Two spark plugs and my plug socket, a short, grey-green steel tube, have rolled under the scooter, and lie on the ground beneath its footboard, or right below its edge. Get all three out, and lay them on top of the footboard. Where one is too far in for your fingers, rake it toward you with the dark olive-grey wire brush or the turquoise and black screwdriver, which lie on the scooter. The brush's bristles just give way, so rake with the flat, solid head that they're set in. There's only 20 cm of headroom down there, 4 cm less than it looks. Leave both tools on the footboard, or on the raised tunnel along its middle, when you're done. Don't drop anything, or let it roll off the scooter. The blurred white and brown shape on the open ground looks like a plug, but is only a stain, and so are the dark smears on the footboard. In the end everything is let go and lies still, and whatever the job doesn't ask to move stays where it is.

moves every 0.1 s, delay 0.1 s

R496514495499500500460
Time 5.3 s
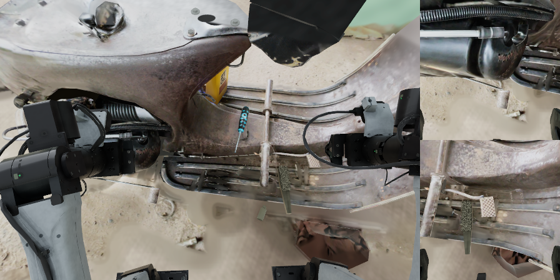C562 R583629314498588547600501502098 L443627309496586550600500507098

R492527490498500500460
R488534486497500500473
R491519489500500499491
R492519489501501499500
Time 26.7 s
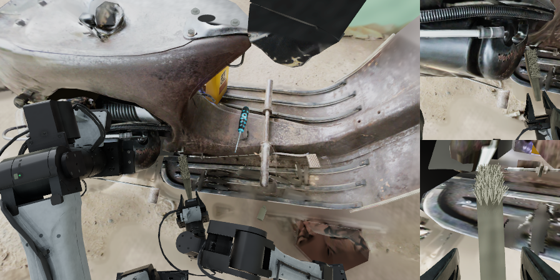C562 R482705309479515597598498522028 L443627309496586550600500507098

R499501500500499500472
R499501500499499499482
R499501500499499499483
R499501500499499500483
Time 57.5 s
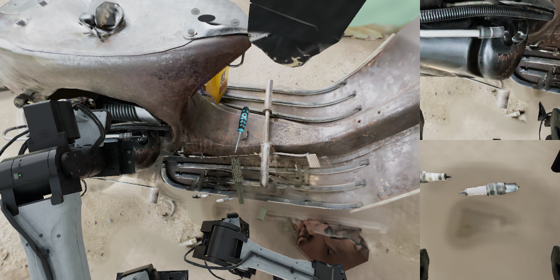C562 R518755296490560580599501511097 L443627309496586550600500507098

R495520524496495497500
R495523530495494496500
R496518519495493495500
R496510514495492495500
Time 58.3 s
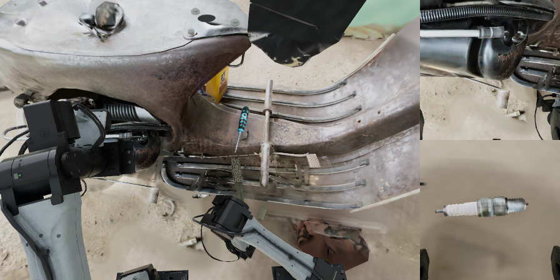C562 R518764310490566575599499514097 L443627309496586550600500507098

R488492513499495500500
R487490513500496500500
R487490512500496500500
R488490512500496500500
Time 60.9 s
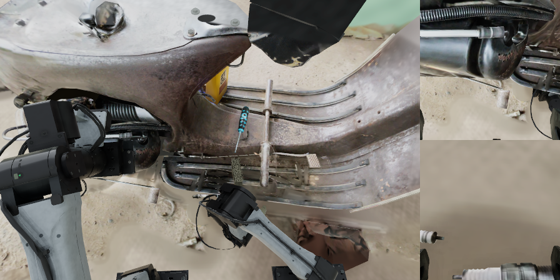C562 R511762323482559579598502520097 L443627309496586550600500507098

R514515497500502496500
R514514495500502496500
R514513495500502497500
R514513494499502497500
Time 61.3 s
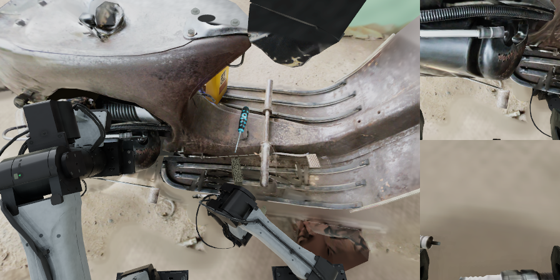C562 R511763324483558580598501520097 L443627309496586550600500507098

R514513494499502497500
R512512494498502497500
R509510494498501498500
R506506496
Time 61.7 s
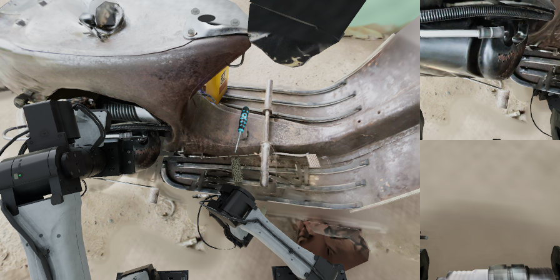C562 R514766323485559580598499519097 L443627309496586550600500507098

R503502499
R503501499
R503502499
R502501499
R502501499
R502501499
R502501499
hold
R501501500500500499495
R501501500500500499495
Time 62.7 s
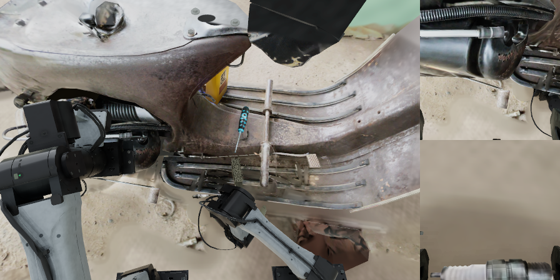C562 R514766323485559580598500519096 L443627309496586550600500507098

R501501500500500499490
R501501500500500499490
R501501500500500499490
R501501499500500499490
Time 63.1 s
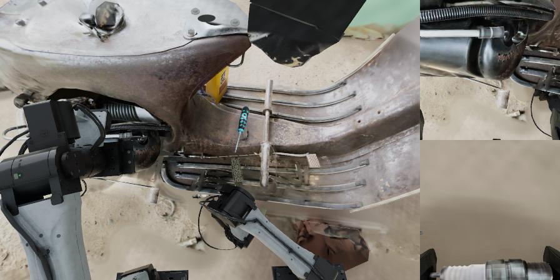C562 R514766323485558580598500518083 L443627309496586550600500507098

R501501499499500499490
R501501499499500499490
R500500500500500500490
R499499501500500500495
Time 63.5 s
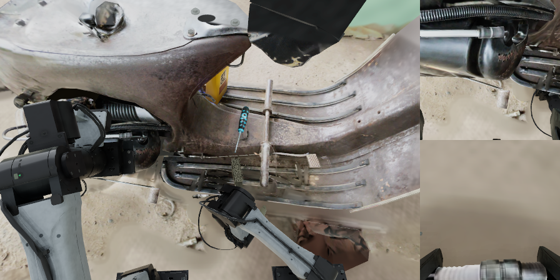C562 R514766323485558580598500518075 L443627309496586550600500507098

R500500500500499500495
R500499500500499500495
R500500500500499500505
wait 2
R493496487500499499500
R487491474501498498500
R482486465501498498500
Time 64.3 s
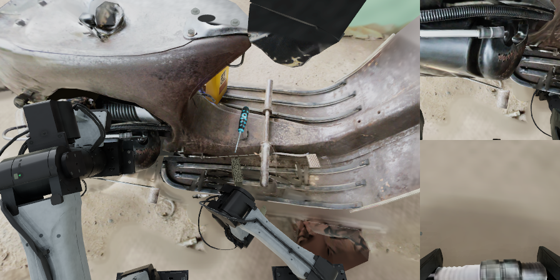C562 R514766322486558580598499518075 L443627309496586550600500507098

R476480458501496500500
R472475460502496503500
R470471463503497505500
R464457466505498507500
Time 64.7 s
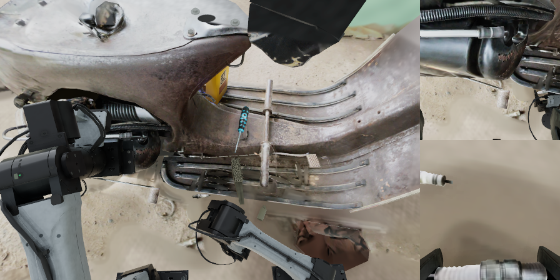C562 R512764306488562578596488525075 L443627309496586550600500507098

R458443468506499510500
R453427481506500513500
R461440494506502515500
R464438501505503514500
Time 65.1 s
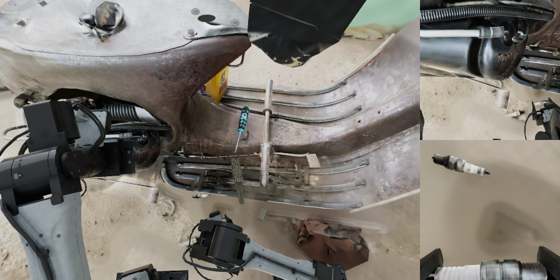C562 R503751298484561578595487529075 L443627309496586550600500507098

R470437503502502510500
R463423505502501511500
R462436506503501515500
R463437504504501515500
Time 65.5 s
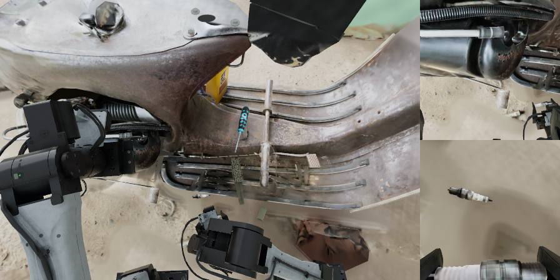C562 R498735299485561578595486528075 L443627309496586550600500507098

R468437500502501511500
R462422499503501513500
R457431500505501518500
R457430497506501519500
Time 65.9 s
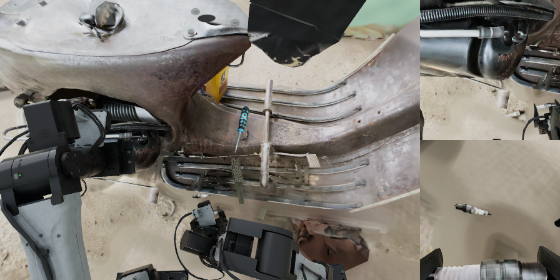C562 R495721299487562577595485528075 L443627309496586550600500507098

R465430500505502514500
R463417505506502515500
R462427507507502519500
R468441518506503517500
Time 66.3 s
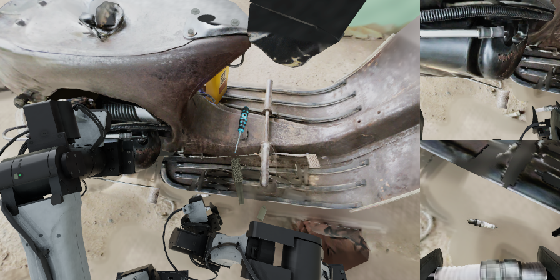C562 R489706300485560578595487528075 L443627309496586550600500507098

R478457527503504512500
R479459534502504511500
R480465539502503511500
R480474540501502510500
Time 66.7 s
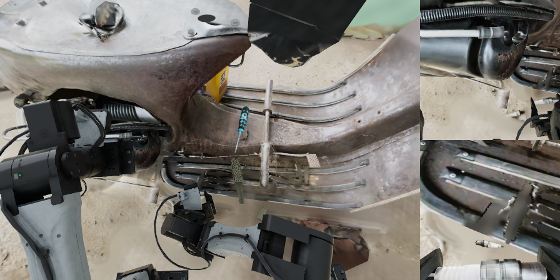C562 R486699310488559580597490522075 L443627309496586550600500507098

R482482541500501508500
R482489541500500508500
R483490537500499508500
R482489532501499508500
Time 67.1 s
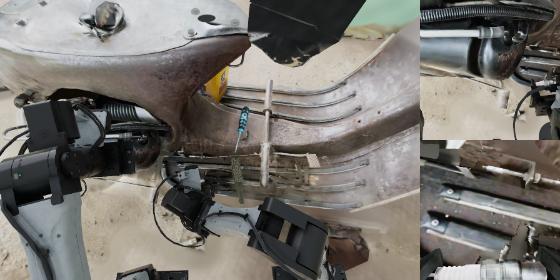C562 R487700322490561579598491518075 L443627309496586550600500507098

R481487527502499508500
R480485519502498508500
R481488511503498508500
R481490506503498509500
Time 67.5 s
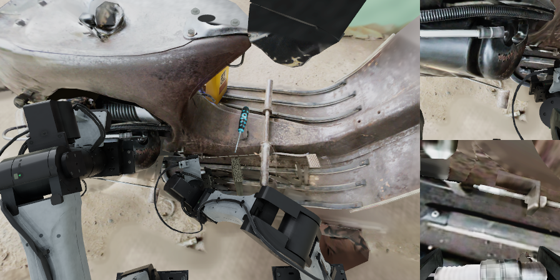C562 R486702330491562578598492518075 L443627309496586550600500507098

R482493503503499508500
R484492502503499508500
R485494502503499507500
R486497501502499507500
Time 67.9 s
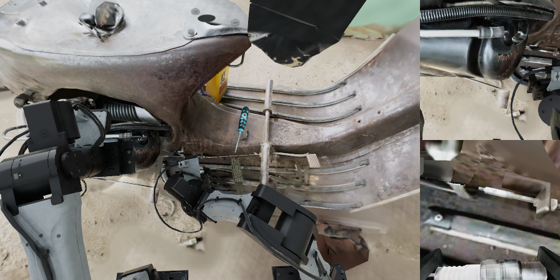C562 R485703331489561579598494518075 L443627309496586550600500507098

R488499500501499506500
R489502499501499505500
R489502499500499505500
R491501498500499504500
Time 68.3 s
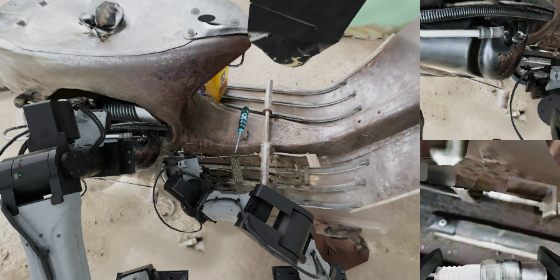C562 R484704332488559580598496518075 L443627309496586550600500507098

R491501497500499503500
R491501497500499503500
R491501497500499503500
R491501497500499503500
R492501497499499503500
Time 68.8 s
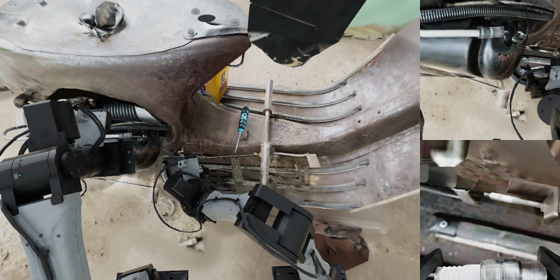C562 R484704332488559580598496518075 L443627309496586550600500507098

R494501498499499503500
R495501498
R496501498
R496500498
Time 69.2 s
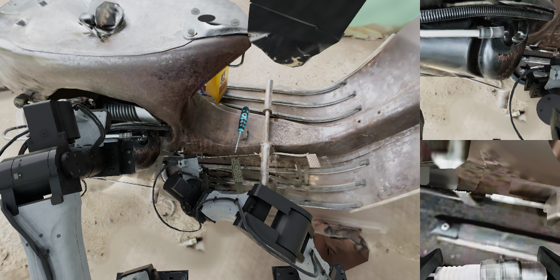C562 R483704332488558580599498517075 L443627309496586550600500507098

R497500498
R497500498
R497500498
R497500498
R497500498
R498500498
R498500499
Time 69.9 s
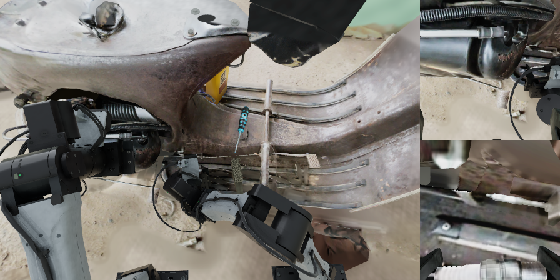C562 R483704332487559580599499517075 L443627309496586550600500507098

hold
hold
hold
hold
R500499499500499499523
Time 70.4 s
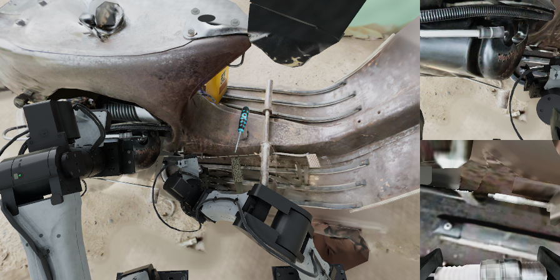C562 R483704332487559580598499517075 L443627309496586550600500507098

R500500499500499499523
R500500499500500499513
R502499500
R502499500
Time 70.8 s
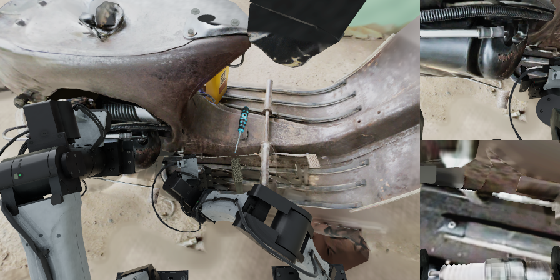C562 R482704332485559579598500518097 L443627309496586550600500507098

R502499501
R502493499
R502488498
R502476496
R502463493
R502465481501500502500
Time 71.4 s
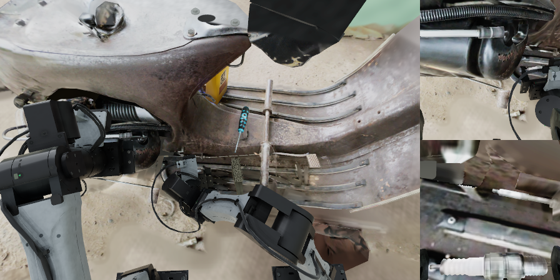C562 R483704330487562578598496519097 L443627309496586550600500507098

R500468473501500505500
R502472466501501507500
R505476479501503507500
R506480479501504508500
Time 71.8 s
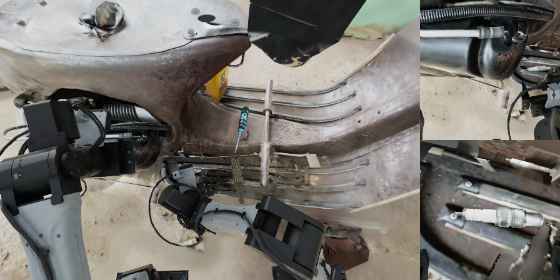C562 R482701318485566574596493526097 L443627309496586550600500507098

R506484475500505507500
R505486466499504507500
R503482480501505508500
R501486483501506509500
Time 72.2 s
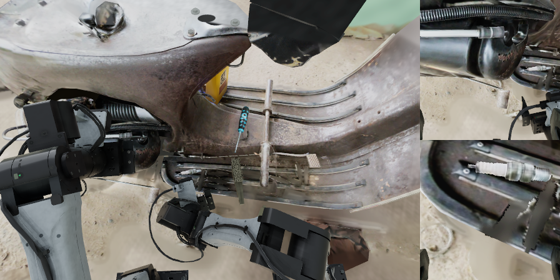C562 R483703305484570569595493529097 L443627309496586550600500507098

R500493481500506508500
R498500473498504507500
R495510477497504506500
R494520484495505505500
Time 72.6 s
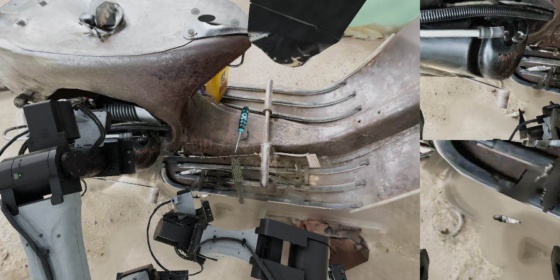C562 R480705296481573566595497530097 L443627309496586550600500507098

R495530488494506503500
R491533493494506504500
R484529498495505506500
R480527503496505507500
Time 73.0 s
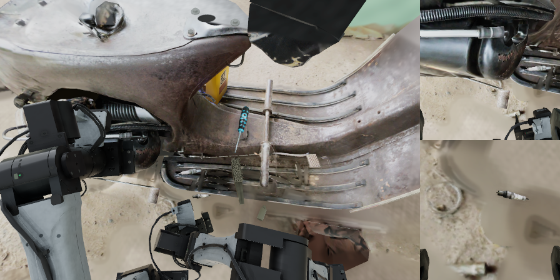C562 R481720290486579559595495529097 L443627309496586550600500507098

R483513505498505507500
R484514507499505507500
R481517509499505507500
R481527510498505506500
